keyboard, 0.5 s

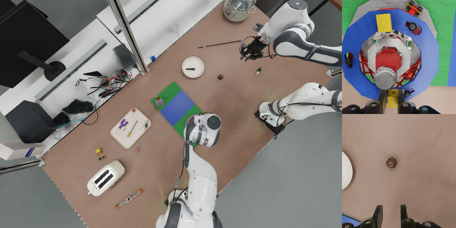R 469 833 473, -10 99 -11, 92 5 -40, 25. L 246 1023 99, 10 99 12, -70 -2 72, 15. Camera 1181, 0 99 14, 100 0 0

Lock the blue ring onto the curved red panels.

R> x1 L> x1
